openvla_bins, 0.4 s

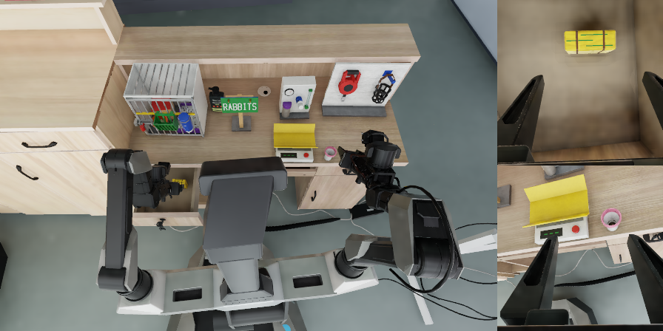R 306 -45 837, -7 -49 87, 97 17 17, 55. L -308 79 1110, 6 -12 99, 100 5 -6, 81. Camera 997, -2 -46 -89

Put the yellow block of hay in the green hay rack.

128 128 128 128 128 128 133 131 125 160 128 128 128 195
